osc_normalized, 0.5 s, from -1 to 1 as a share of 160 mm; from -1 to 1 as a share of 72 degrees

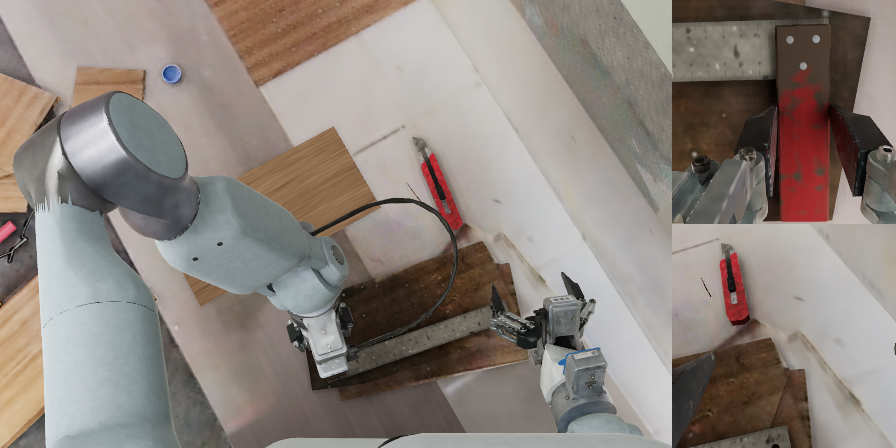R 290 -201 112, 79 14 -60, 16 -99 -1, 101. L 195 89 26, -25 -8 -97, -33 94 0, 30. Camera 125 73 1330, 20 0 -98, 1 -100 0

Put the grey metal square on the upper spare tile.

[0.000, 0.000, 0.000, 0.000, 0.000, 0.000, -1.00, 0.004, 0.004, -0.022, -0.001, 0.000, 0.000, 1.00]
